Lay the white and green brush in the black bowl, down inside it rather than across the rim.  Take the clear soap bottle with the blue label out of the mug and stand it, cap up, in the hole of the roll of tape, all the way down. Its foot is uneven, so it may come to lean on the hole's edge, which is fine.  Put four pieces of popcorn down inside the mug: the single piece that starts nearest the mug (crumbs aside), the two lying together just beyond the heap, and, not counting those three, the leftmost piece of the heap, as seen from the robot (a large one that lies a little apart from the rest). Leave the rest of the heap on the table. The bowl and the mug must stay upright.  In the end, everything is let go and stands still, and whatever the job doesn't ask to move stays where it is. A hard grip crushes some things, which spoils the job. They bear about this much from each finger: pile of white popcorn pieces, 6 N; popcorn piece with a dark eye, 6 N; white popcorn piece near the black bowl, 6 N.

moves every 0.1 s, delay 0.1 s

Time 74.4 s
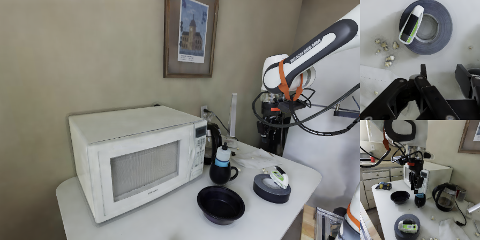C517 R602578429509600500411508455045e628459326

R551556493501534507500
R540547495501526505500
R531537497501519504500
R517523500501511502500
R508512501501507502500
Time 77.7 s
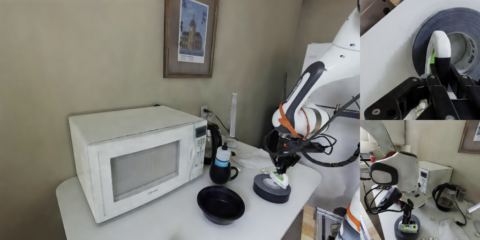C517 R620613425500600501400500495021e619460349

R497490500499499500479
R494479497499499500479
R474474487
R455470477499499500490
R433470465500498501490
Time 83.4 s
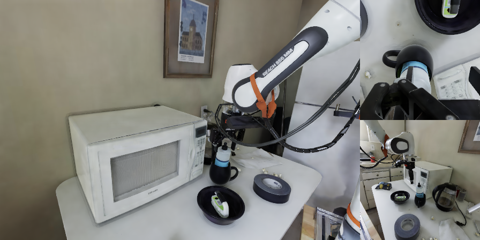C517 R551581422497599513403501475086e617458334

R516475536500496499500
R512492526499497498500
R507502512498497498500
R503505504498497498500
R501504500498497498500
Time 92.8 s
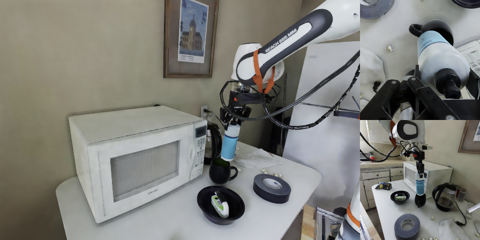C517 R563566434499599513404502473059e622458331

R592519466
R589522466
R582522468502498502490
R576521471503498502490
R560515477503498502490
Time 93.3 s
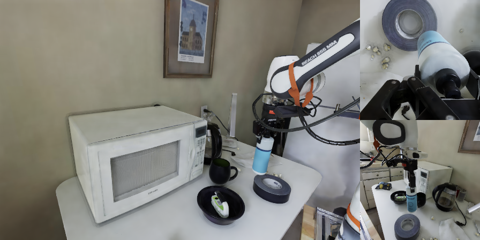C517 R597578424502600510404504473059e633460317

R546509483503498502490
R526501491503498502490
R512495497503498502490
R504492501503498501490
R502490502503498501490
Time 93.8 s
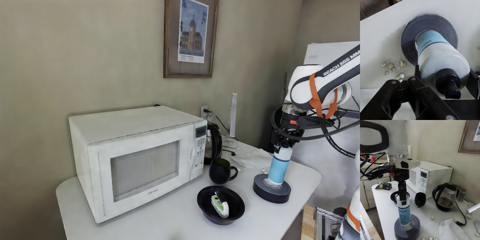C517 R611584418500600510404503473059e637463309

R502490503503498501490
R502490503503498501490
R502491502
R502494501
R501497499
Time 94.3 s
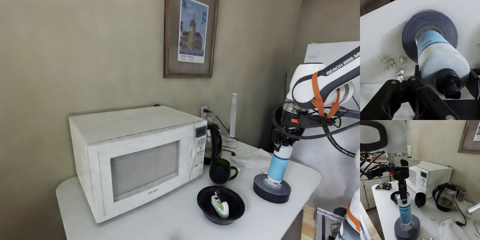C517 R612581419499599513404503471059e638464307

R501500498
R501501498
R501501499
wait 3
R501512501
R500523502
R500535504
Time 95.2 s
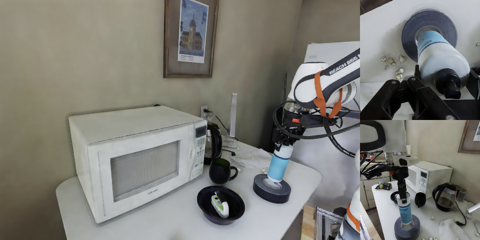C517 R612582418499599513404502471059e638464308

R499544506
R499542507
R499537507
R499529507
R499525505
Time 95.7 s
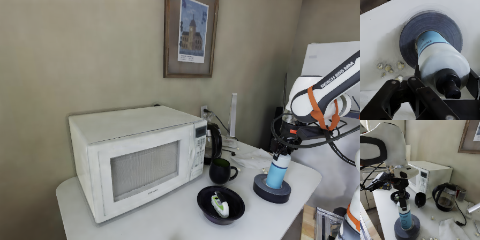C517 R612593419499599513404502471059e635461316

R499518504
R499512503
R499508502
R498505503
R498505503
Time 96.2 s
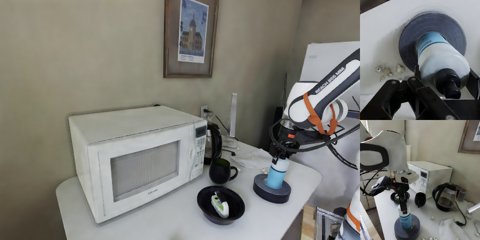C517 R612597419499599512404503471059e632460322

R498505503
R498504503
R499503502
R499501502
R500499502
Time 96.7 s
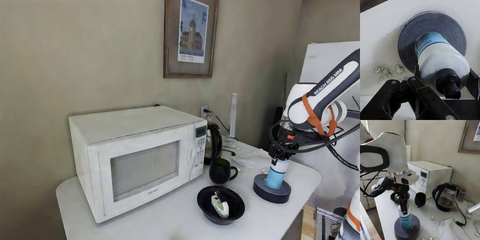C517 R612599419499599512404503471059e632459324

R500499502
hold
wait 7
R499500499500501500525
R499500499500501500525
R499500499500501500525
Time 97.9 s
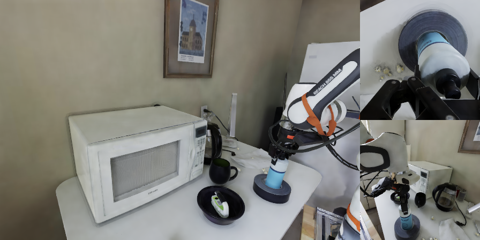C517 R612598420499599513404503471065e632459324

R499500499500501500518
R499486496499501500509
R500472494
R500452492
R501437489499503500500
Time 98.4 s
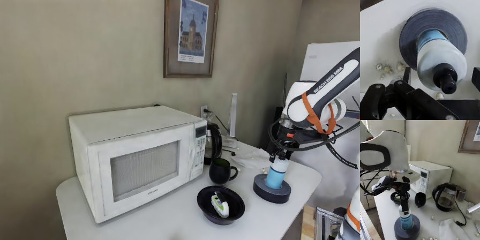C517 R612596420500599513404503471083e633460322

R504437496499505501500
R508444504499507501500
R513473521497510501500
R516499536495512500500
R519529550493515499460
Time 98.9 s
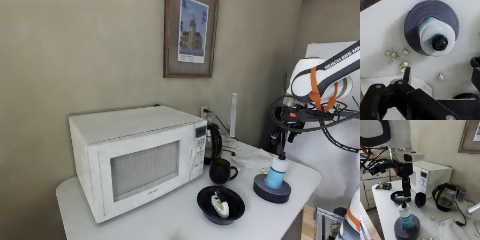C517 R612577425498599514402501478083e637463311

R521550562491518498460
R520565570491520497460
R521572575491520496466
R522576576492519495475
R523577577492518495484
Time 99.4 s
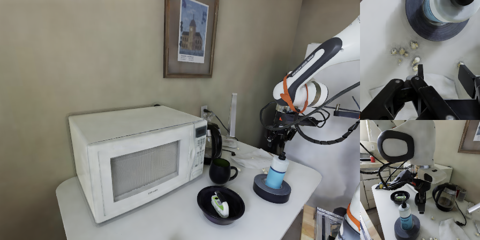C517 R618591444496600507400496503048e624460341

R522577571493515495493
R520576565494513496500
R515567549495509497500
R511558534496506498500
R507538520498503499500
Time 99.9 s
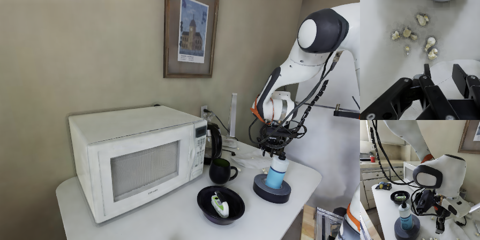C517 R624615465500600501403500523036e605473375

R504521511
R501509505
R500503502
R500503500
R501503498
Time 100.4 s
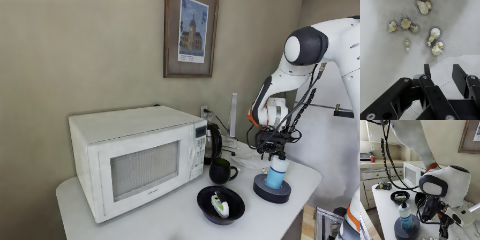C517 R625621469502600500403502526036e602480383

R501503497
R500502498
R499502498
R498501498
R499501498
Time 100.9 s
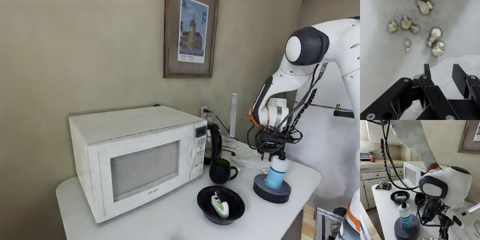C517 R625622469501600500403501525036e603480383

hold
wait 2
R499510497499501500500
R498519495499502500500
R497528495
R498534497500502500500
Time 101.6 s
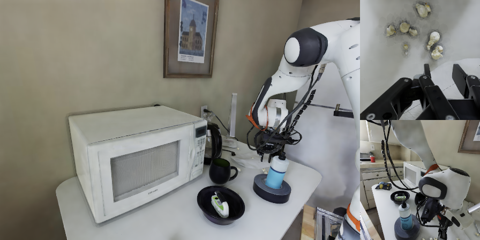C517 R625625468500600499403500526036e603481384

R500531499
R502526502
R503519504
R502514507
R501508508
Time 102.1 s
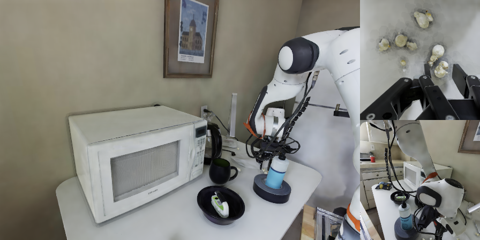C517 R624635466500600498404501528036e602486389

R501504508
R500501508
R500500507
R500500506
R501501503
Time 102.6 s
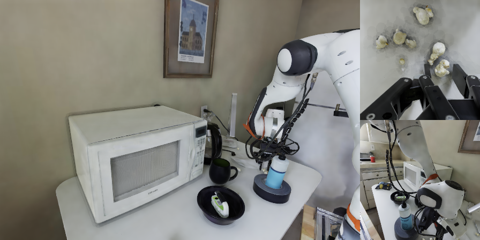C517 R624636467500600499404500528036e602487390

hold
hold
hold
hold
hold
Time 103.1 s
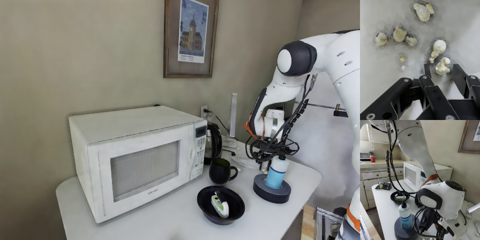C517 R625637468500600499404500527036e602488391

hold
R499499500500500500480
R499499500500500500480
R499499500500500500484
R500499500500500500493
R500500499
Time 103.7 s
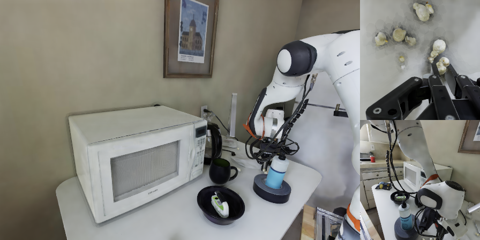C517 R624637468500600499404500527017e602487390

hold
R497487497
R494475495500499500500
R478461484500496500500
R463449471500493499500
R448444454498490500500
R438442442497488500500
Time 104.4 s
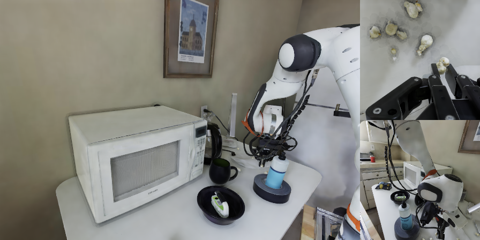C517 R619629468501600502402501522017e600483385

R435444436497486501500
R436446434497485501500
R435452437497485501500
R433457441497485501500
R430464448497486500500
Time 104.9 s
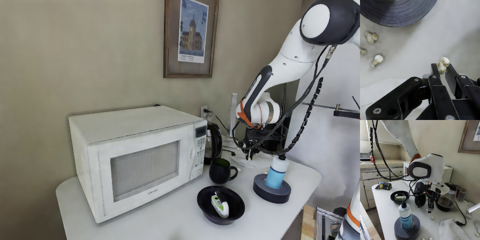C517 R589610452501600502400501499017e599469365

R427471454497486500500
R428480462497488499500
R431487470497489499500
R447493479498492498500
R460496488498495497500
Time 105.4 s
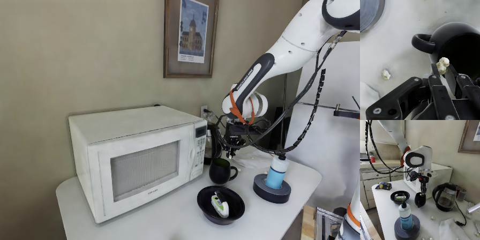C517 R559603441498600502402498481017e599465356

R480498495498498497500
R494500498498500496500
R503501499498501496500
R505501499498501496500
R505501498498501496500
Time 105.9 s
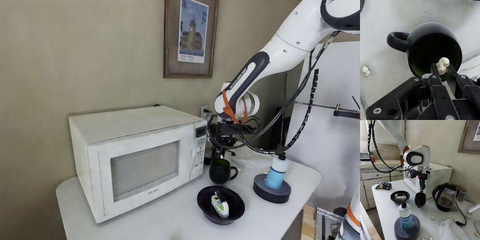C517 R553603440498600502402498479017e597465356

R505500498498502497500
R504500499498501497500
R504500500
R503500500
hold
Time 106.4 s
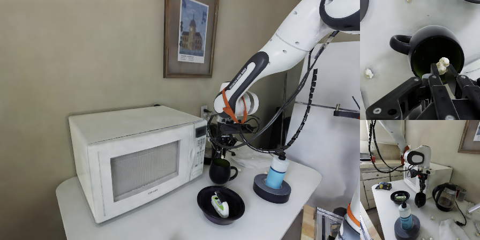C517 R554603440501600500402500479017e597465356

hold
hold
hold
hold
hold
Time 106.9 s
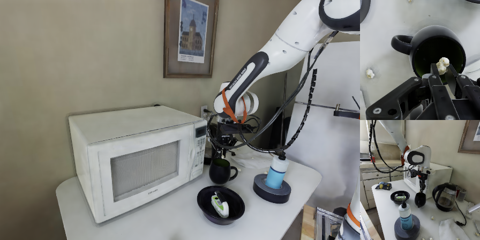C517 R554603440501600500402501479017e596466357

hold
R498511500
R496523499
R496536500
R494545501
R494543503
R495538504502499502500
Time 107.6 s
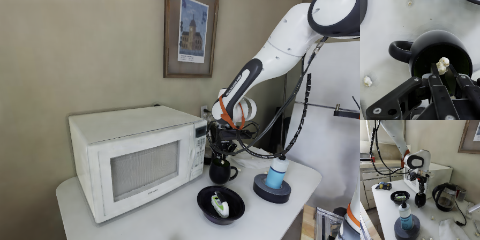C517 R554613438503600498402503480017e591469360

R495528506502499503500
R495520507502499503500
R496512507502499504500
R496506506501499504500
R496503505501499504508
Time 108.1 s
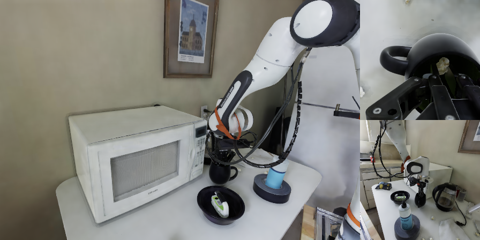C517 R554620438504600499402504480017e586472364

R496501505501499504508
R496501504501499503506
R496502503501499503500
R497489502501500503500
R498475502
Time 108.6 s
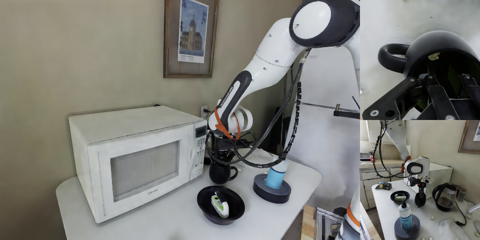C517 R554620439502600499402502480025e587472364

R503461500501501501500
R508449497500503501500
R531450492499509500500
R550455487499516499500
R571469485498523499500
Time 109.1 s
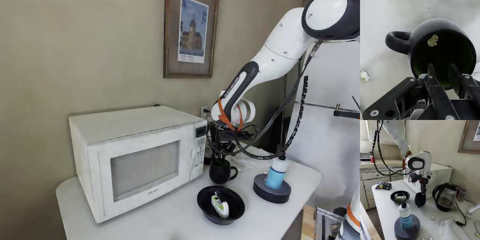C517 R555610443500600501401500484025e593468361

R583480484498528499500
R586495491498533500509
R585505498498535500509
R580515508499537500506
R574522517500538500500
